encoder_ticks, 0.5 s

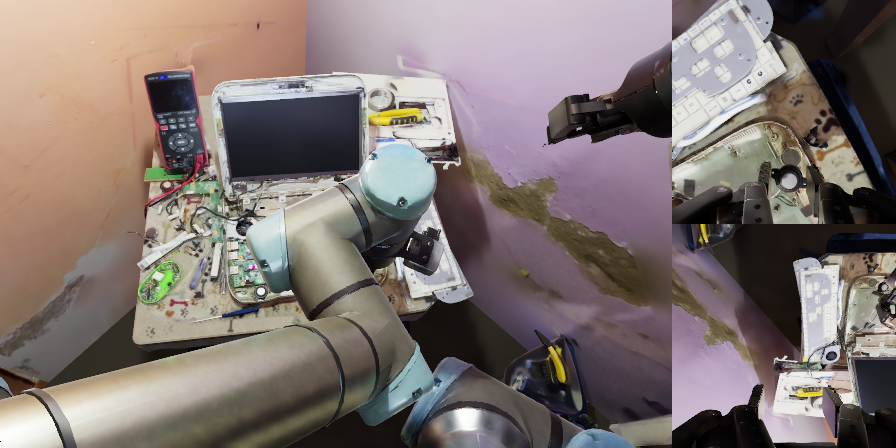R joints 53 -128 119 -100 -77 -34, 359 -339 361, 38 0 -93, 0 100 0, 50. L joints 21 -74 115 -135 -86 -129, 331 -127 71, 8 -3 -100, -87 48 -9, 30. Camera 71 6 767, 44 -13 -89, -14 -99 8
2649,593,3404,910,1171,1657,50,2286,1207,3359,508,1069,577,30

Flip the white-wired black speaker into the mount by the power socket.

2649,593,3404,910,1171,1657,50,2296,1227,3332,545,1049,568,0
